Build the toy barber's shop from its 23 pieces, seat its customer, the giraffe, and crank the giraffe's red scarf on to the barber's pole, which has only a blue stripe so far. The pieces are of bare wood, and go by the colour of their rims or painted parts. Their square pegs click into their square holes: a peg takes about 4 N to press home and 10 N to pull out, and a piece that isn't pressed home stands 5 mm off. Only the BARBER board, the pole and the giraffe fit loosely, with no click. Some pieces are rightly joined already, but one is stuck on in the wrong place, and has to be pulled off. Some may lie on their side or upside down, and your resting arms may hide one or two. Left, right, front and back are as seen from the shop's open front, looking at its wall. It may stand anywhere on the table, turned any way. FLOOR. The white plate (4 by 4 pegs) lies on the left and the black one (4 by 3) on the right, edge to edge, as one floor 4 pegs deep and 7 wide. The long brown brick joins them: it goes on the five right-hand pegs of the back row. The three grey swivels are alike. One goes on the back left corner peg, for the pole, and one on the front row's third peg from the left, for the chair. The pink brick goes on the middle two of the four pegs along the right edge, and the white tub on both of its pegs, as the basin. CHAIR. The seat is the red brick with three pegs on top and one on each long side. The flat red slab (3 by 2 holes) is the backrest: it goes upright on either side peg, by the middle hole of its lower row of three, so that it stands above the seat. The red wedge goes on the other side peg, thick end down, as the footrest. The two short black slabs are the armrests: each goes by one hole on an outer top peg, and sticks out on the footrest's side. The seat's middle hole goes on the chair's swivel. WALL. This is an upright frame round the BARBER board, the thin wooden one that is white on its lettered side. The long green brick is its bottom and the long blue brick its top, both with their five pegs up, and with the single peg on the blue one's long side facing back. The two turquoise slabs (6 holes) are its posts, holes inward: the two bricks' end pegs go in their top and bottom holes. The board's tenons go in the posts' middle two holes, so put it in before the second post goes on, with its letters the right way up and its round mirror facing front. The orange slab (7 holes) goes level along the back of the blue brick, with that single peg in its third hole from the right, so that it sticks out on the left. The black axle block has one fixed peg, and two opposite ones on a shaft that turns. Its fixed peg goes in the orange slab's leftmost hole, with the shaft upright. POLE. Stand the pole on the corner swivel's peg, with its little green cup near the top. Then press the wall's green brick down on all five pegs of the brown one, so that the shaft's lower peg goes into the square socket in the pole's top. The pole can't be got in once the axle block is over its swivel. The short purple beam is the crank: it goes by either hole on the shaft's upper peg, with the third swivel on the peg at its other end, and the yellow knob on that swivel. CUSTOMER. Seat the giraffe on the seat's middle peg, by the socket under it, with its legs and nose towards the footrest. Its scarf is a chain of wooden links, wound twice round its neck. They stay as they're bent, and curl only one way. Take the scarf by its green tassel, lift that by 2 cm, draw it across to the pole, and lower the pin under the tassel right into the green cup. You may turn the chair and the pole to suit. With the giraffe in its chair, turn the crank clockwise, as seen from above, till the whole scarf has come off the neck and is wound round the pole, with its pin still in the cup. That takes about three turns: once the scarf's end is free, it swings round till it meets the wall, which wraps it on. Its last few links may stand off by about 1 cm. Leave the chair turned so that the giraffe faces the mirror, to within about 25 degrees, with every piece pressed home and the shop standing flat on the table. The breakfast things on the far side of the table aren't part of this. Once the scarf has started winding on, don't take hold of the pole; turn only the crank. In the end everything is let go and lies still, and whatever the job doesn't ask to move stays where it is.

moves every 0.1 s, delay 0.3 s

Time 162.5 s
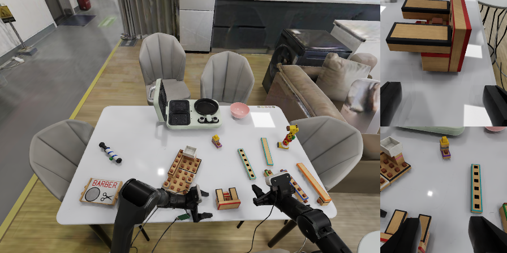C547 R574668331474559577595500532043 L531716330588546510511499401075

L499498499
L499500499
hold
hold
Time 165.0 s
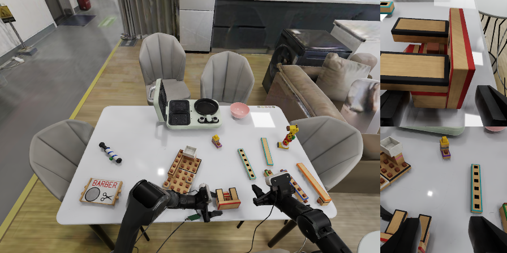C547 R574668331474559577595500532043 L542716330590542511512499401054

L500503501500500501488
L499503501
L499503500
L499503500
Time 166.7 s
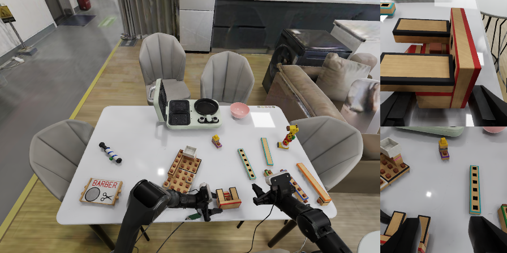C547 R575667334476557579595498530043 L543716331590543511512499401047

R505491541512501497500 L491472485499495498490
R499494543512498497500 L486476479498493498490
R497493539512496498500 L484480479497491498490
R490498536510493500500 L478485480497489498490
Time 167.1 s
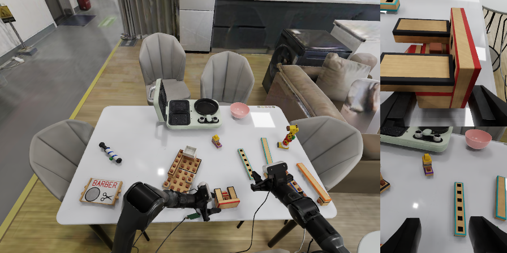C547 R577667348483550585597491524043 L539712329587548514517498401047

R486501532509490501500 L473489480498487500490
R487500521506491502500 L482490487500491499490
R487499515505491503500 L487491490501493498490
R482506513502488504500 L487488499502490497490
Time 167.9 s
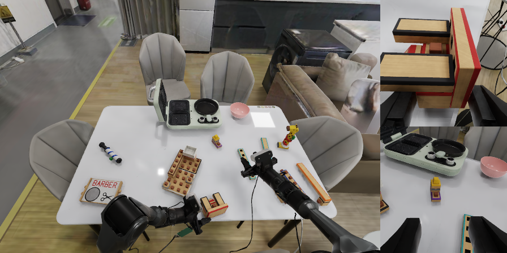C547 R568673366465539585590489542043 L524711320577555531541494409047

R487510500496491507500 L497477527508488494490
R487511497495491507500 L496474531508486493490
R488512495495491508500 L494471536509485493490
R491509496495493507500 L496471532509487493490
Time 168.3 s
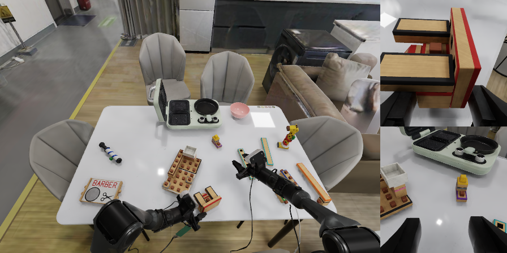C547 R561679367450541576583496556043 L520710325572555543553497416047

R491509493494493508500 L493469534509486493490
R490511491492492508500 L489467537510484493490
R493507493493494507500 L491469532509487493490
R494507491492494507500 L488468533509485493490
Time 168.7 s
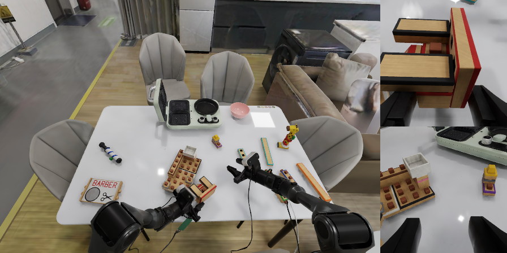C547 R555686364437543565574507567043 L517706334565551557566499425047

R494508489491494508500 L485466534509483493490
R497505492493497507500 L488469528509486493490
R498503492494497506500 L485468529509485493490
R498502493494498506500 L480466531509483493490
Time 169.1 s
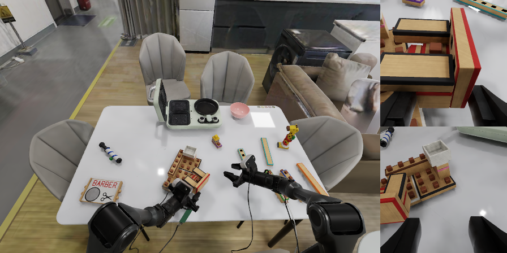C547 R551692360427546551564520574043 L511702343554548569578500438047

R500499496496500505500 L486468525509487494490
R502495500499502503500 L482467525508485494490
R504491504502504502500 L477467526507482493490
R505491505502504502500 L479471523506483494490
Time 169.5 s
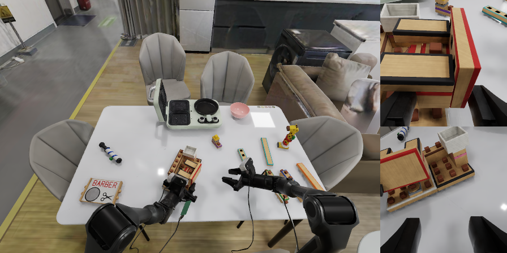C547 R548696355421546540557531576043 L505698351542545579589499454047

R505491505502505501500 L483475518506485494490
R505491505502505501500 L498488505505493498490
R504491505502504501500 L512497494505501501490
R503494504502504501500 L515495494506504501490
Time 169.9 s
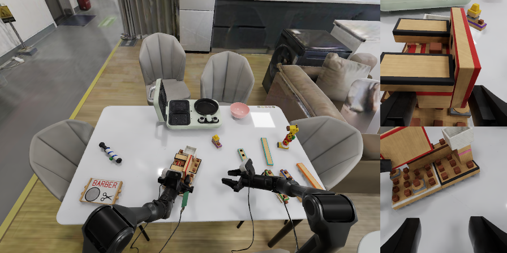C547 R548697355420546538555533577043 L497695357527543586596495472047

R503497502 L517499493507506502490
L515502492507507502490
L516502491507507502490
L516500492506507502490
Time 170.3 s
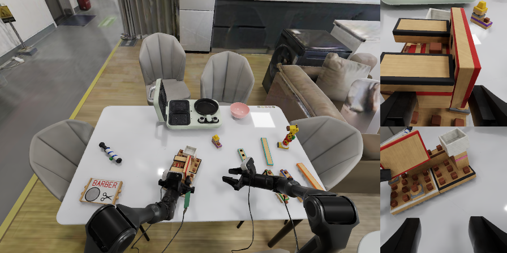C547 R549695356420544541557533575043 L499697355524545586597494476047

L515497494507507501490
L511493498507506500490
L509493499507505499490
L509493499507505499490
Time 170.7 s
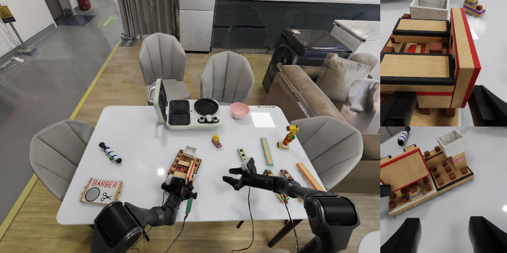C547 R549695356421544542558532575043 L502702351527547584595497470047

L509494499507504499490
L509494499507504499490
L510494498507505499490
L509494498506505499490
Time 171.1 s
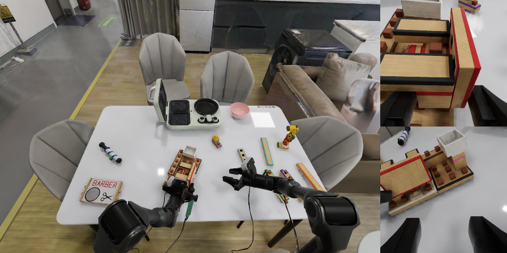C547 R549695356421544542558532575043 L503704351529547584595498468047

L508494499506504500490
L507493499505504500490
L507493499505504500490
L506493499505503500490
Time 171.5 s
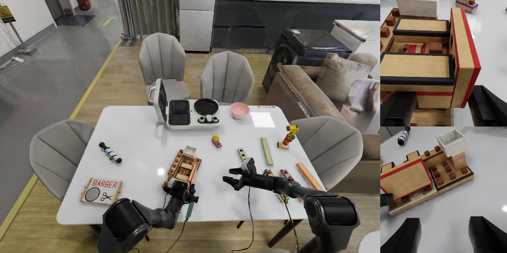C547 R549695356421544542558532575043 L504705350530545584594498467047

L506493499505504500490
L506493499505504500490
L504493500504503499490
L503494501503502499490
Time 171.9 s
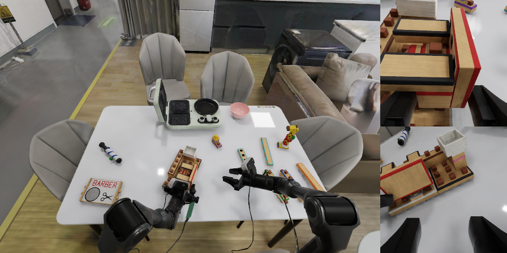C547 R549695356421544542558532575043 L505705350530545584594499467047

L502494502
L501495502
L500497502
L500497501
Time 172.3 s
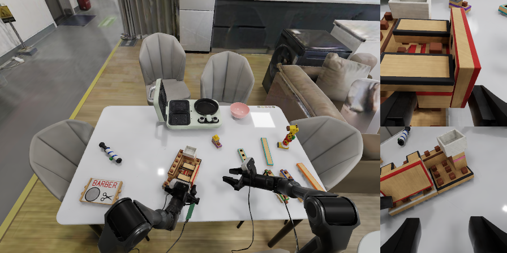C547 R549695356421544542558532575043 L506704350533543584593500463047

L499498501
L499498501
hold
hold
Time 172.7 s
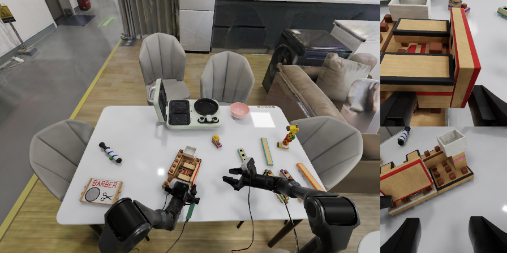C547 R549695356421544542558532575043 L506704350533542584593500463047

L500501499
L501503497500500499490
L500502498
L500503497
L501504497
L501504497
L501504498
L501504498
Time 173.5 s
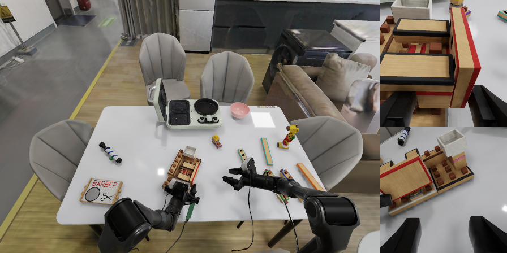C547 R549695356421544542558532575043 L506703350533541585593499464047

L501504498
L501503498
hold
hold
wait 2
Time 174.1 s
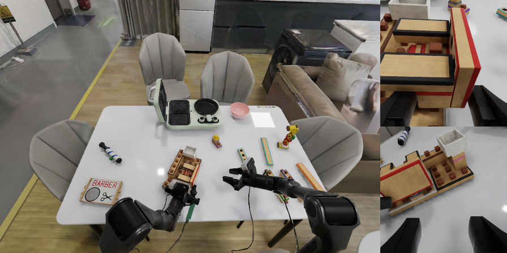C547 R549695356421544542558532575043 L506704349534542584593499463047

L499502500
L499503500
L499504500
L500503500
L500503499
L500504499
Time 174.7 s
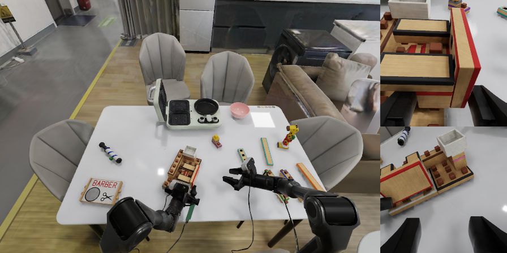C547 R549695356421544542558532575043 L506705349533542585593499464047

L499506498
L499507498
L499505498
L499504499
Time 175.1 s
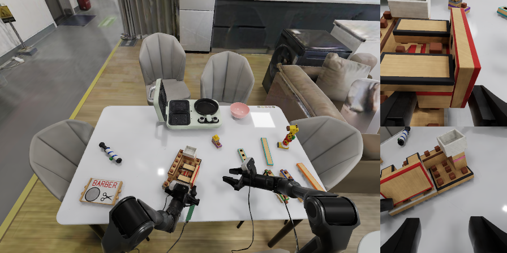C547 R549695356421544542558532575043 L506706349533541585593499464047

L499503499
L499503499
L499503499
L499503499
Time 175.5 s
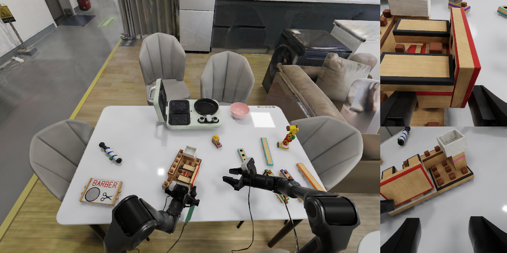C547 R549695356421544542558532575043 L506706349534541585593499464047

L499502499
L499502499
L499502499
L499502499
L499502499
L499502499
L499502499
L499502499
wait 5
L498509497496500502490
L497517494494501504490
L494525489491501506490
L492533485487501508490
L491535484487501508490
L490535483487501508490
L491533485488501507490
L491532485488501507490
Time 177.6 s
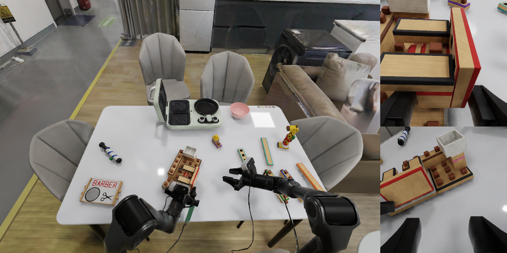C547 R549695356421544542558532575043 L506708348534542584593499463047

L497514494495500503490
L502495503502500499490
L502498502
hold
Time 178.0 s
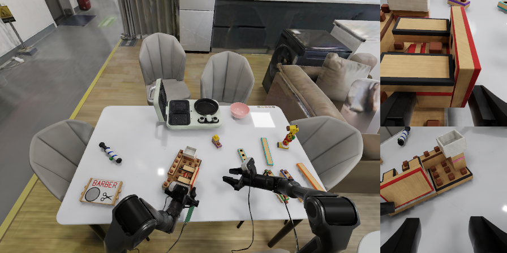C547 R549695356421544542558532575043 L506708348534543584593499463047

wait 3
L501500500500500500514
L500499500500500500514
L500499500500500500509
hold
R505500506502503497508 L497501493
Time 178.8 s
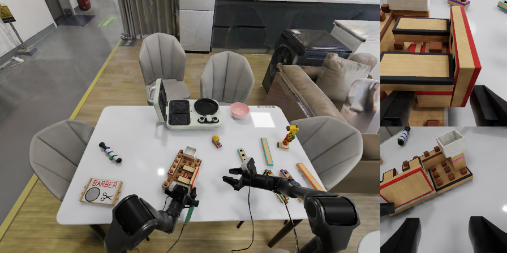C547 R549695356421544542558532575043 L506708348534543584593499463055

R511499513504507495508 L494504485
R519499521506512491512 L490508476
R525498526508515488509 L488508472
R530498527508517486500 L486507475
